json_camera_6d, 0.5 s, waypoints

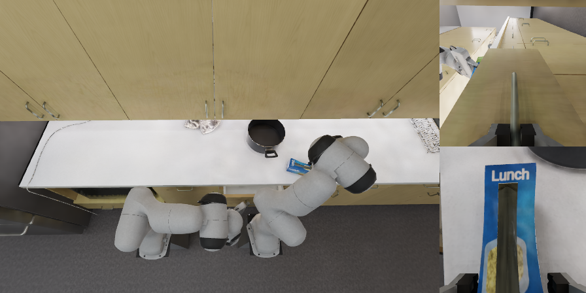R 549 136 1273, -42 30 85, 32 -83 46, 58. L 179 370 1333, 83 -49 28, -1 48 87, 8. Camera 1230, 1 -48 -88
{"right": {"position": [0.549, 0.136, 1.273], "rotation": [-0.846, -0.468, -0.255, 0.322, -0.830, 0.455], "gripper": 0.058}, "left": {"position": [0.179, 0.370, 1.333], "rotation": [0.564, 0.724, -0.397, -0.007, 0.485, 0.875], "gripper": 0.008}}

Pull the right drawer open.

{"right": {"position": [0.549, 0.136, 1.273], "rotation": [-0.847, -0.467, -0.255, 0.320, -0.830, 0.456], "gripper": 0.018}, "left": {"position": [0.179, 0.408, 1.306], "rotation": [0.507, 0.757, -0.411, -0.008, 0.481, 0.876], "gripper": 0.000}}
